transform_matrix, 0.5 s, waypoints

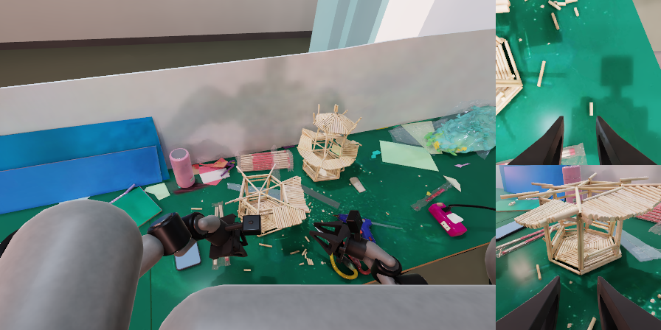R 420 -139 85, 53 84 -13, 83 -54 -11, 32. L 354 67 100, -1 -57 -82, -100 3 -1, 27. Base. Camera 63 59 714, 70 -1 -72, 0 -100 1
right matrix: 0.162 0.834 0.527 0.420 0.056 -0.541 0.839 -0.139 0.985 -0.106 -0.134 0.085; gripper: 0.032
left matrix: -0.028 -1.000 -0.008 0.354 -0.822 0.028 -0.569 0.067 0.569 -0.009 -0.822 0.100; gripper: 0.027
base: 0.000 0.000 0.000

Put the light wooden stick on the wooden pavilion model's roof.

right gripper: 0.033
left matrix: -0.025 -1.000 0.003 0.348 -0.818 0.019 -0.575 0.068 0.574 -0.017 -0.818 0.043; gripper: 0.029
